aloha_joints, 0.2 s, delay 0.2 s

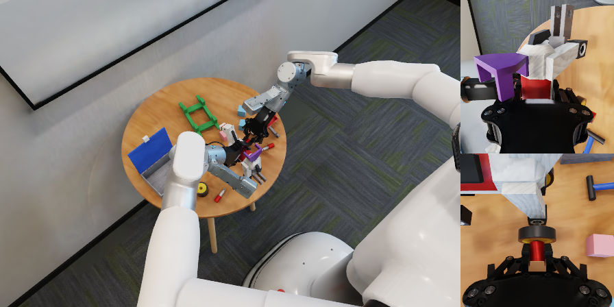R joints 68 23 -82 -51 31 8 60, 516 -45 73, -1 65 -76, 100 1 0, 16. L joints -74 38 93 -74 31 -49 -20, 468 28 128, 2 -70 -71, -1 71 -70, 40. Camera 134 358 932, 38 -33 -86, -64 -77 0
[-1.286, 0.658, 1.618, -1.299, 0.541, -0.854, -0.353, 0.57, 1.187, 0.408, -1.429, -0.886, 0.533, 0.140, 1.046, 0.22]

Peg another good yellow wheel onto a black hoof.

[-1.286, 0.658, 1.617, -1.299, 0.541, -0.854, -0.352, 0.00, 1.185, 0.387, -1.426, -0.888, 0.536, 0.151, 1.035, 0.00]
